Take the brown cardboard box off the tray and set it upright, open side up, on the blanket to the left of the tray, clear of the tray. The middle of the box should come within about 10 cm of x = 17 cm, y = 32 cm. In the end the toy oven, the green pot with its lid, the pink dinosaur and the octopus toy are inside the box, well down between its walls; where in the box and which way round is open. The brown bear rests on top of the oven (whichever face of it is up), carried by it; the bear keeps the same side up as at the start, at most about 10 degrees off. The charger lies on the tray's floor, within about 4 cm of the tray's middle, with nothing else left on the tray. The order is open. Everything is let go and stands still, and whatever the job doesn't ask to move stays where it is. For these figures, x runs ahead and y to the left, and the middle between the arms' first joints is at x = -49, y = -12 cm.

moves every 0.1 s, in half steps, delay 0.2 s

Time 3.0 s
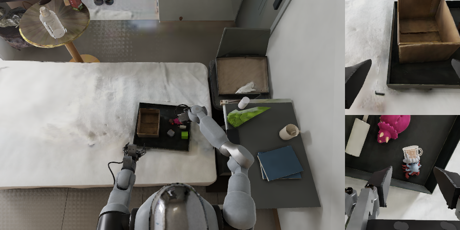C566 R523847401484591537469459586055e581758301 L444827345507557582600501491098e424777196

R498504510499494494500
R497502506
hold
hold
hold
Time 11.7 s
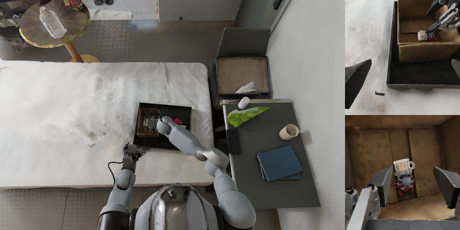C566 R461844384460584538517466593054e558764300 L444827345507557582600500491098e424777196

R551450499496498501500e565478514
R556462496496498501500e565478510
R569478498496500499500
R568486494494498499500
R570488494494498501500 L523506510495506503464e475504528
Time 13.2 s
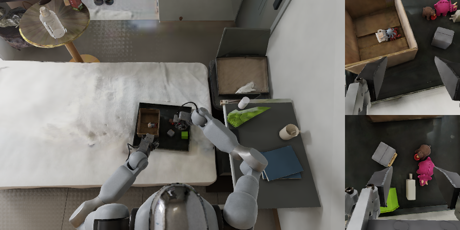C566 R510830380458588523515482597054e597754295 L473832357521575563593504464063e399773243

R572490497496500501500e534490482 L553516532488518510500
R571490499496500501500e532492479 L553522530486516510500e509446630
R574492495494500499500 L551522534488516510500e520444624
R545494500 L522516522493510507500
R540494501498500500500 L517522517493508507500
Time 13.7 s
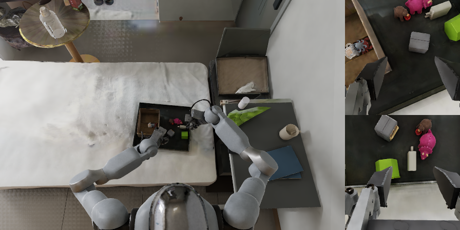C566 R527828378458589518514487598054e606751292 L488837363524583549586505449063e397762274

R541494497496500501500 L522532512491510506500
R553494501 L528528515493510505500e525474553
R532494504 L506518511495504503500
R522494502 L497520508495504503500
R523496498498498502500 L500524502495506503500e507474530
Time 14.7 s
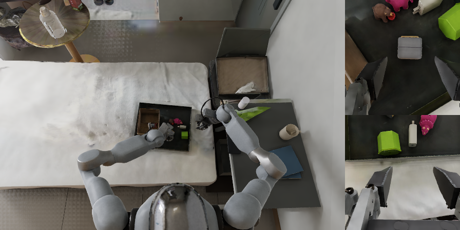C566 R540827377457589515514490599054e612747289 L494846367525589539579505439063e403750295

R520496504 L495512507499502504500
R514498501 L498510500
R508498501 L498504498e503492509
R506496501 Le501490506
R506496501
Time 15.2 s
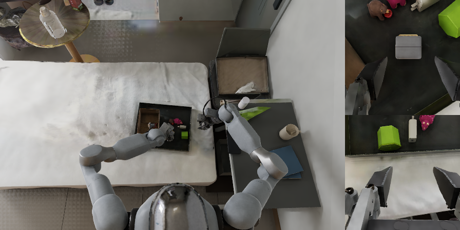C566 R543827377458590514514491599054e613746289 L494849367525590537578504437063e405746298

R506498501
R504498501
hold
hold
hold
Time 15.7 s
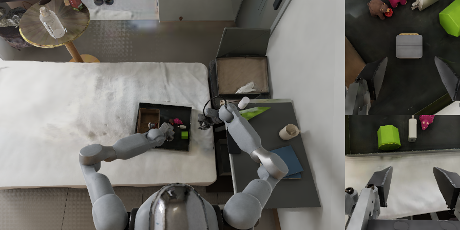C566 R543827377458590514514491599054e613746288 L494849367524590537578505437063e406745300

hold
L505518507
L507534516498502500500
L507542516e532494526
L501538518e530488526
L501528518
L498516512
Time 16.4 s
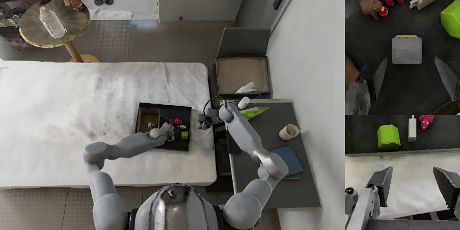C566 R544827377458590514514491599054e613746288 L496856370525590536577503436063e410746302

L499514508
L503516505e517488517
L503518505e519484520
L498512510
L498512510
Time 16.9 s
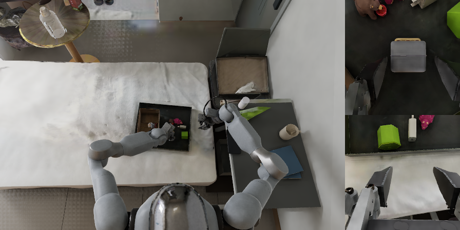C566 R544827377458589514514491599054e613746288 L497860372525590536577503437063e414745305

L503512507
L503512505
L500508502500500500494e510492510
L500504500500500500494e506490509
L499498504500500502487
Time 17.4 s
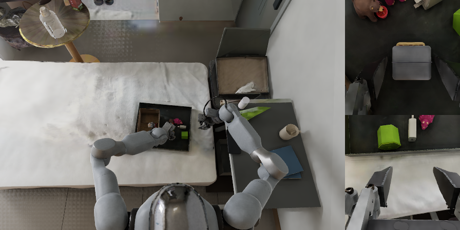C566 R544827377458589514514491599054e613746288 L497863373525590536578503437061e417744307

L499498504500500500487
L500498502500500500487
L500498502500500500487
L498500502500500500487
L498500502500500500487
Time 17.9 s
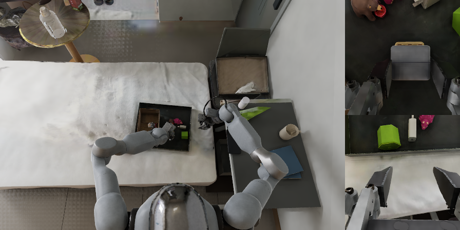C566 R544827377458589514514491599054e613746288 L498863373525590535577504437041e418743308

L498500500500500500494
L498500500500500500494
L500500500500500500494
L500500500500500500504
hold
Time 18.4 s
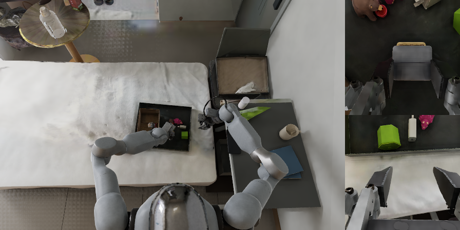C566 R544827377458589514514491599054e613746288 L497863373525590536577504437041e416741308

hold
L494468499
L486436498
L478408508
L476402510
L463408524
L455416535e465426504
L454436540502500500500e478430508
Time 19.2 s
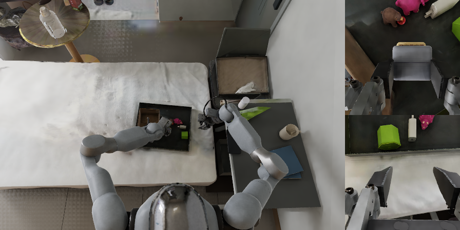C566 R544827377458589514514491599054e613746288 L489843376524590535577504437041e407732307

L455452545
L473480524
L466486528
L463484534e501460508
L450480550e504454511
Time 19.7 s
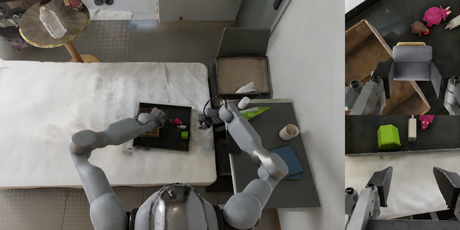C566 R544827377458589514514491599054e613746288 L480832384525590536577504436041e402720308

L450482554
L453502548
L455516549504500501500
L462536540
L471554527e530518516
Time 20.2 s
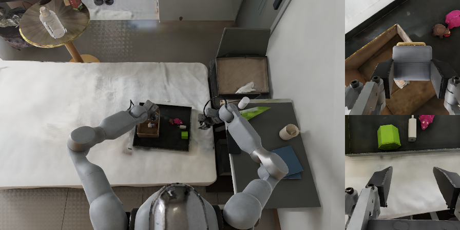C566 R544827377458589514514491599054e613746288 L468830396525589537577505436041e404716310

L483564517e536526517
L487564516
L492562509
L495554503
L497542504
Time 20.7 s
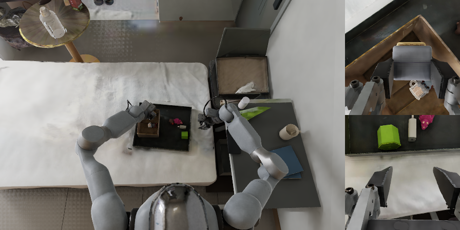C566 R544827377458589514514491599054e613746288 L464845401525589537577505436041e410721312

L497524504
L500520502
L502522502
L502524498
L500520500
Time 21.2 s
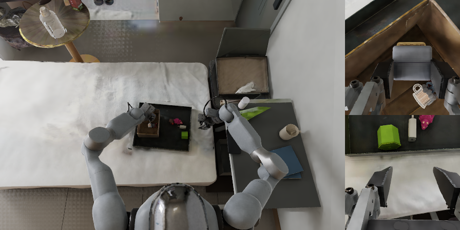C566 R544827377458589514514491599054e613746288 L464852402524589537577505437041e414727313

L500516502
L502516500
L502518498
L502516500
L502510498500500500521
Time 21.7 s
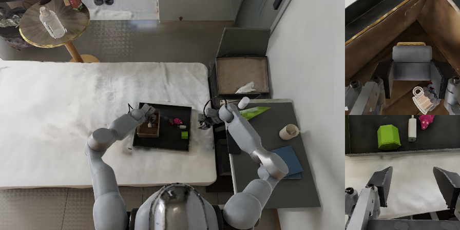C566 R544827377458589514514491599054e613746288 L464856402524589537577505437041e416730313

L502502500500500500521
L502502498500500500516
L502502498500500500505
hold
hold
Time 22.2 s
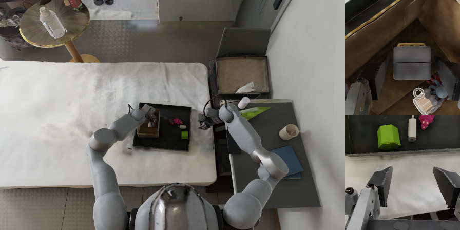C566 R544827377458589514514491599054e613746288 L464857402524589537577505437061e416729313

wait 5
L497474493502506502500
L494450487501512504500
L492434488504522509500
L495434485508532512500
L506436479506536511500
L510438479506534511500
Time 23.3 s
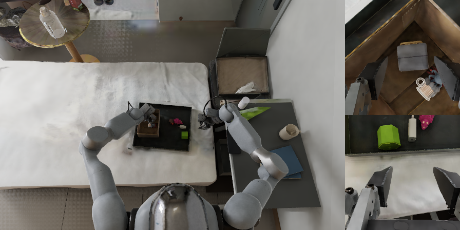C566 R544827377458589514514491599054e613746288 L462846399524590537566513426061e411721313

L528446481508534512500e486458499
L543460477508534514500e498468502
L558484480506534513500
L565498487506536513500
L563514491506536511500
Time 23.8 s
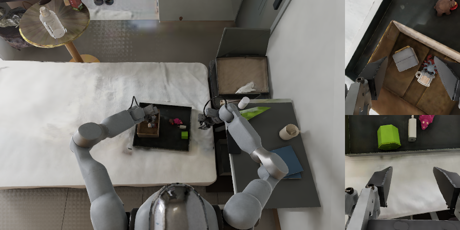C566 R544827377458589514514491599054e613746288 L470835395525590536538525411061e410711314

L553520497508534512500
L549526501508532514500
L553528497507532516500
L553526499508532514500e543528512
L553526501508534514500e537534507
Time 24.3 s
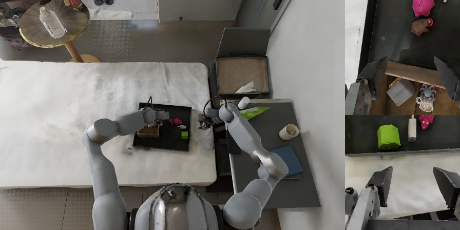C566 R544827377458589514514491599054e613746288 L486840394525591533504534406061e423712319

L547526500506528511500
L544518502504524509500
L530516503504520509500
L509508506503510505500e505520497
L510508502503508505500e497524495
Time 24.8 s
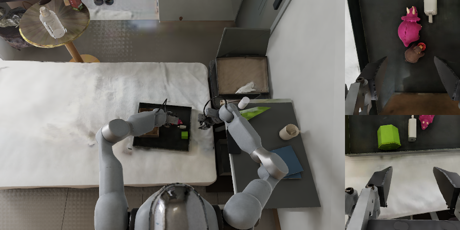C566 R544827377458589514514491599054e613746288 L499846393525592532476538410061e433717321

L509508504503508505500
L516508501501510504500
L512506502502508502500
L508506503502506502500e499518496
L508506501501508504500e499522496
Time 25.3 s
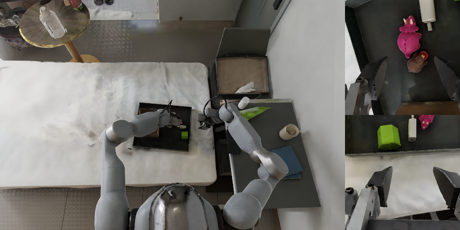C566 R544827377458589514514491599054e613746288 L502848393525592532467539414061e436721321

L510506502502506502500
L505504505502504502500
L506500503
L498500502
L495500503e492506497
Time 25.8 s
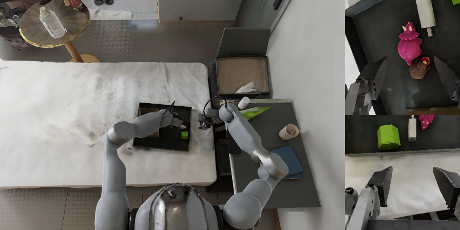C566 R544827377458589514514491599054e613746288 L505849393524592531462539416061e437723321

L495500503
L495500503
L495500503
L496500501
hold
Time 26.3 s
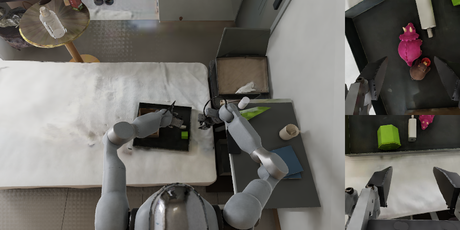C566 R544827377458589514514491599054e613746288 L505849393524592531462539416061e437724321

hold
hold
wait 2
L505520507
L506534513502500500500
L506536513
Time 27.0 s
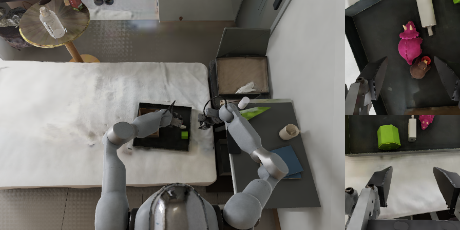C566 R544827377458589514514491599054e613746288 L505850394524592531462539416061e438726320

L503528515
L503522515e510538488
L502518511e506538487
L505516507
L503512509
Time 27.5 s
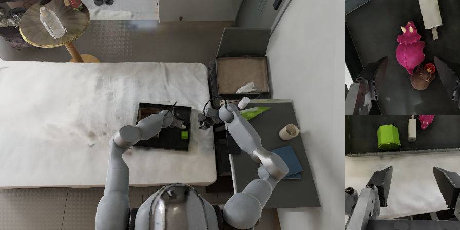C566 R544827377458589514514491599054e613746288 L506858396524592532462539416061e442733319

L507510507
L505512507
L503512507e508524489
L501506504502500502494e501518492
L502502500500498500494
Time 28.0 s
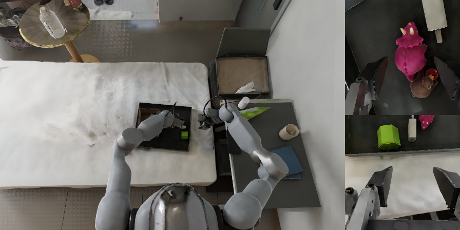C566 R544827377458589514514491599054e613746288 L507861398523592532461539417061e445738317

L500498502500500500487
L500498502500500500487
L500498502500500500487
L502498502500500500487
L502500502500500500487
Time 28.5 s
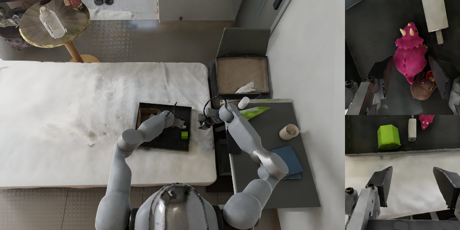C566 R544827377458589514514491599054e613746288 L507862398523592532462539416044e445739316

L502500500500500498487
L502500498500500498494
L500500498500500500494
L500500500500500500494
L500500500500500500504
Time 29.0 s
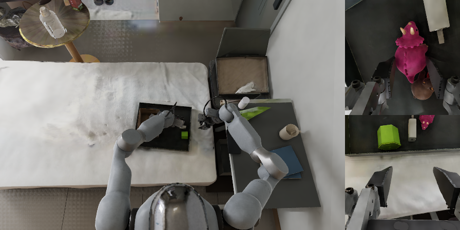C566 R544827377458589514514491599054e613746288 L507861398523592532462539416040e444738317

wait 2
L504474499500494500500
L509446496500486498500
L517428497501476496500
L520428491501468496500
L517430487501466496500e466492498
L509430485501464496500e464498496
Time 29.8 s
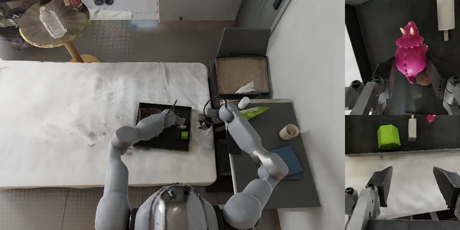C566 R544827377458589514514491599054e613746288 L507850397517591537479540411040e438733318

L493436481499462494500
L484440477501466494500
L467448482501466496500
L444452484504464501500e517360531
L428464483504460503500e507392516
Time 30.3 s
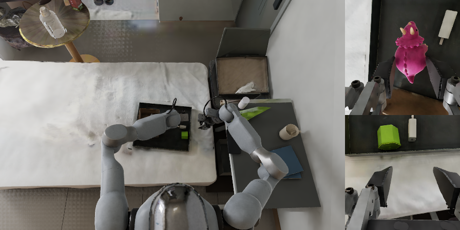C566 R544827377458589514514491599054e613746288 L505835393509591540512539409040e432725319

L425476478502460502500e495426505
L431484477502466500500
L435490478500466498500
L435492478500464498500e474482495
L438488481502464498500e477482494
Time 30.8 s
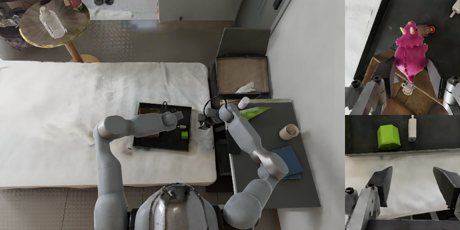C566 R544827377458589514514491599054e613746288 L487830387494591541545539420040e430707322

L439490479500464498500
L435490480500464498500
L438492481501464496500
L439496477501462496500e483478495
L439502479501462496500e492476497
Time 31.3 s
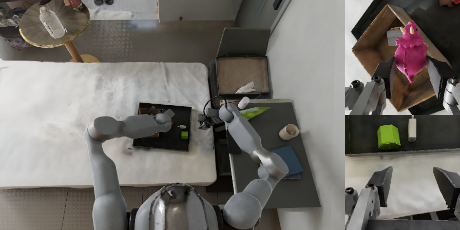C566 R544827377458589514514491599054e613746288 L470827382482591538570539440040e422705320

L438502485502466498500
L438520485500464498500
L444536486500462498500
L459550491500462498500
L466558498500462498500e516546503
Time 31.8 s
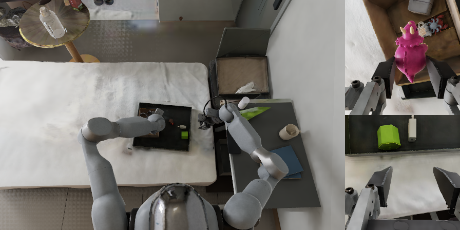C566 R544827377458589514514491599054e613746288 L455831376473591530588536468040e419706318

L479564502502460498500
L486564508502460498500
L493562507500464498500
L492550511502470498500
L494540511502476498500e514560490
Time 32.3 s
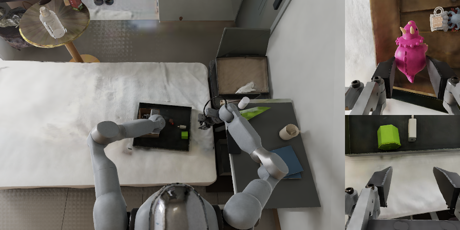C566 R544827377458589514514491599054e613746288 L451847375467592519594534500040e423719318

L495522507502486500500e502544488
L498520502
L499520504
L499520504
L500516502500498500500
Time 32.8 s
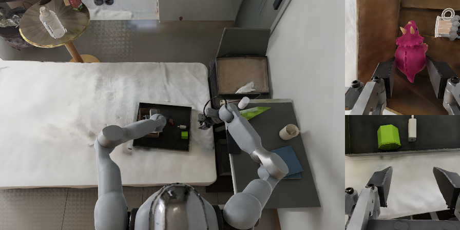C566 R544827377458589514514491599054e613746288 L451855376465592517594533511040e427729317

L498516502
L500516502e501524492
L500516502e502526490
L498514500
L496508501500498500521
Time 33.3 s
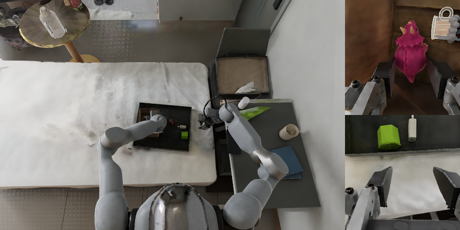C566 R544827377458589514514491599054e613746288 L452859376465592516594533511040e428733316

L500502502500498500521
L502500500500500500516
L502500500500500500505
hold
hold
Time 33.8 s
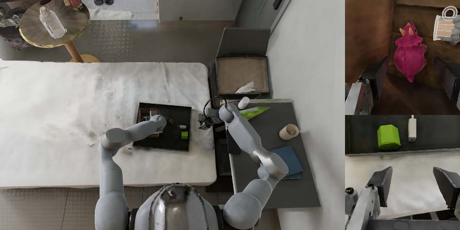C566 R544827377458589514514491599054e613746288 L451860377465592516593533513060e427734316

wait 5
L505472495501494496500
L512446492503488492500
L519428497509480485500
L528430493510474479500
L537436488508470477507e445492480
L547440486508470477507e453504479
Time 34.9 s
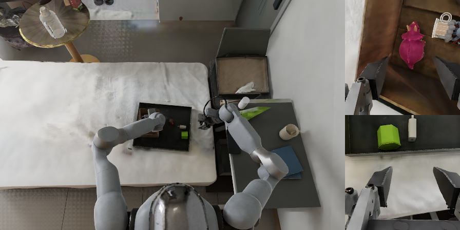C566 R544827377458589514514491599054e613746288 L454848375471595515593524528060e421729315

L560458482510472477505
L566470482510472479500
L571486480508472479500
L570496484508472479500e499540486
L568506486508470479500e503552482
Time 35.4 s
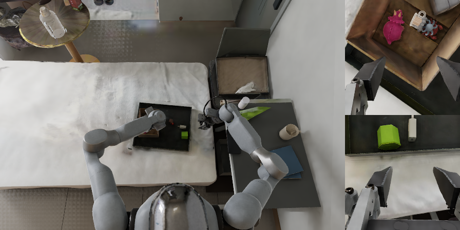C566 R544827377458589514514491599054e613746288 L469837372485597518584503554066e413731311

L568514484508470479500
L569514488508472479500
L572514487508472479500
L569516488510470479500e516558477
L570516486508470479500e520568469
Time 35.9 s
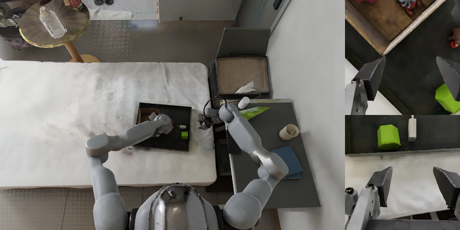C566 R544827377458589514514491599054e613746288 L486840370498597523564484575066e415742307

L572516483508472479500
L571514489510472479500
L570516486508472479500
L568516486508470479500e535572453
L540508491504482489500e526558460
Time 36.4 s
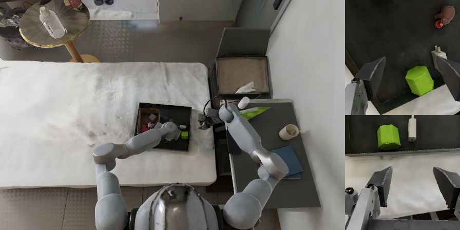C566 R544827377458589514514491599054e613746288 L504844367508594532537467587066e421755301

L537510486502486488500
L537506499506482487500
L541512489504482489500
L525506494503488492500e527540464
L517508495501490492500
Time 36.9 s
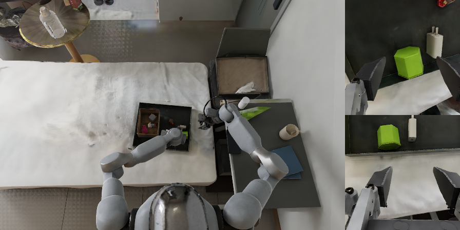C566 R544827377458589514514491599054e613746288 L515846366513591539518459590066e428768292

L514508499503490494500
L517508497503490494500
L515510495501492494500
L511508498501492494500
L510506500501492496500
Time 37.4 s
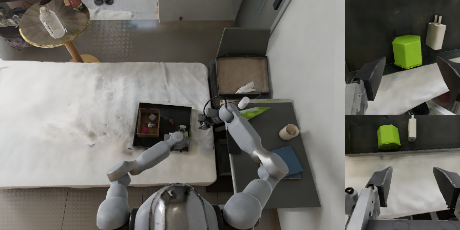C566 R544827377458589514514491599054e613746288 L519848365515590541509457590066e435776283

L513506498501492496500
L509506497501494496500e524520470
L502504498
hold
hold
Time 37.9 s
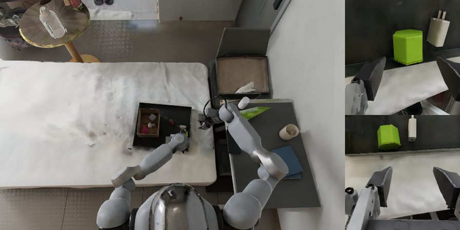C566 R544827377458589514514491599054e613746288 L522849364516589543503456590067e440781277

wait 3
L502516511
L505532517502498500500
L503542517
L502542511e531510483
L500534510e529510485
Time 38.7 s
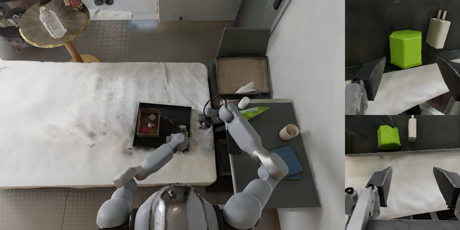C566 R544827377458589514514491599054e613746288 L523853368515588544503455589067e443781276

L500522502
L497518504
L501516506
L503518505
L501516504
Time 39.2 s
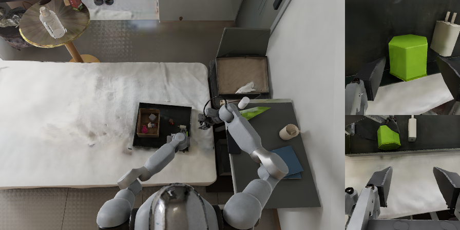C566 R544827377458589514514491599054e613746288 L523859370515589544502455589067e448782275

L501514506
L501512508
L503510507
L502506502500500500494
L500502500500500500494
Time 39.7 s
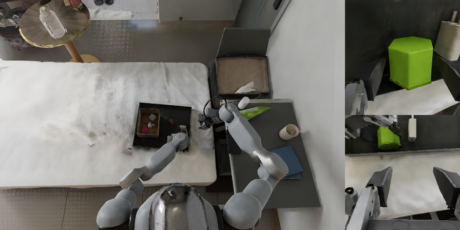C566 R544827377458589514514491599054e613746288 L524863371515589544502455589067e450782275

L500500500500500498487
L500500500500500498487
L500500500500500500487
L500500500500500500487
L500500500500500500487
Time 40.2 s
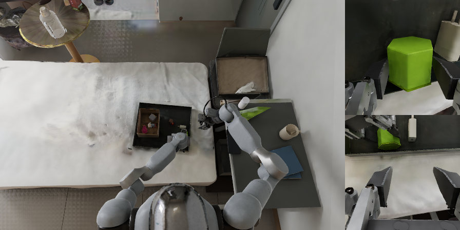C566 R544827377458589514514491599054e613746288 L524863371515588544502455589049e450782275

L500500500500500500487
L500500500500500500494
L500500500500500500494
L500500500500500500494
L500500500500500500504
